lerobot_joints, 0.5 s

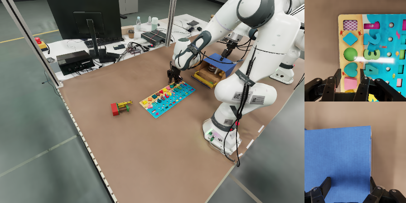R joints 43 11 5 -132 17 152 31, 366 -85 117, -1 23 -97, 4 -97 -23, 80. L joints -45 13 33 -145 -17 156 91, 452 456 43, 0 0 -100, -100 -5 0, 44. Camera -58 1153 752, 48 -46 -75, -63 -77 8
{"right_j1.pos": 43.4, "right_j2.pos": 10.8, "right_j3.pos": 5.1, "right_j4.pos": -131.6, "right_j5.pos": 16.9, "right_j6.pos": 152.2, "right_j7.pos": 31.0, "right_grip.pos": 91, "left_j1.pos": -44.8, "left_j2.pos": 12.8, "left_j3.pos": 33.2, "left_j4.pos": -145.5, "left_j5.pos": -16.8, "left_j6.pos": 155.7, "left_j7.pos": 90.9, "left_grip.pos": 50}

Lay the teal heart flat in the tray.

{"right_j1.pos": 43.4, "right_j2.pos": 11.4, "right_j3.pos": 5.1, "right_j4.pos": -131.5, "right_j5.pos": 17.0, "right_j6.pos": 152.4, "right_j7.pos": 30.8, "right_grip.pos": 91, "left_j1.pos": -42.6, "left_j2.pos": 16.1, "left_j3.pos": 30.3, "left_j4.pos": -144.7, "left_j5.pos": -21.1, "left_j6.pos": 157.7, "left_j7.pos": 94.2, "left_grip.pos": 49}
